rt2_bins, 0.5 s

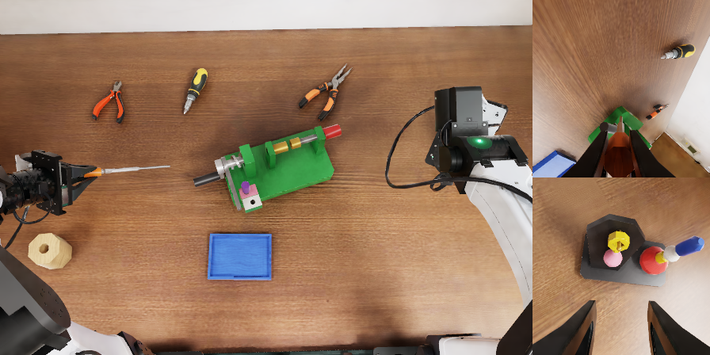R 353 -330 159, 36 -51 -78, -55 -79 26, 35. L 347 357 128, 49 -51 -70, 78 -9 62, 14. Camera 39 34 883, 36 0 -93, -2 -100 -1

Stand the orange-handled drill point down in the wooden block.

0 128 128 128 128 128 128 158 108 160 162 193 147 130 255
